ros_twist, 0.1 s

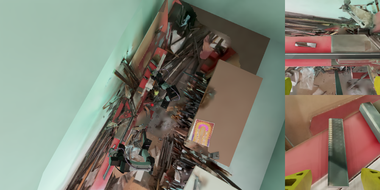R 289 -531 132, 68 -46 -58, -55 -83 1, 54. L 277 356 395, 45 0 -89, 2 -100 0, 94. Camera 237 -117 1578, 4 -8 -100, -90 -43 0

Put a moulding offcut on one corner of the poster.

right_twist: {linear: {x: 0.000, y: 0.000, z: 0.000}, angular: {x: 0.00, y: 0.00, z: 0.00}}
right_gripper: {position: 0.054}
left_twist: {linear: {x: 0.000, y: 0.000, z: 0.000}, angular: {x: 0.00, y: 0.00, z: 0.00}}
left_gripper: {position: 0.094}
